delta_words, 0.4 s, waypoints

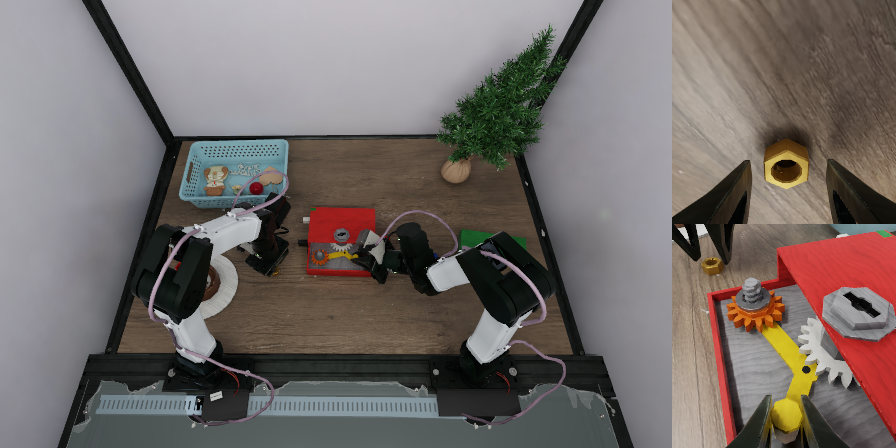R 32 902 447, -82 47 33, 37 0 93, 15. L -190 927 435, 1 100 1, 54 -1 84, 39. Camera 952, -2 85 52, 100 2 0

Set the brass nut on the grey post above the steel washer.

R right 0 tipaway 0 close 4 L down 6 near 1 tipnear 1 cw 1 open 1
